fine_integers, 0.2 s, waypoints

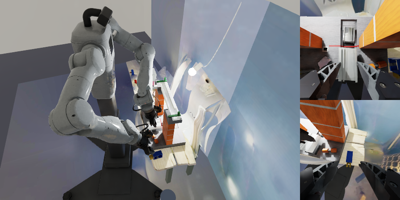R 270 -305 131, 51 21 -84, 39 -92 1, 60. L 293 -90 81, 25 5 -97, 19 -98 0, 45. Camera 272 -894 1058, -1 73 -69, 100 1 0
27031,-30528,13086,-28532,-5806,-8502,5989,29299,-8951,8140,-30787,-2905,-3993,4539

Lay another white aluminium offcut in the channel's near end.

27023,-30500,13073,-28553,-5801,-8479,6000,29392,-8868,6623,-30786,-2961,-4056,4238
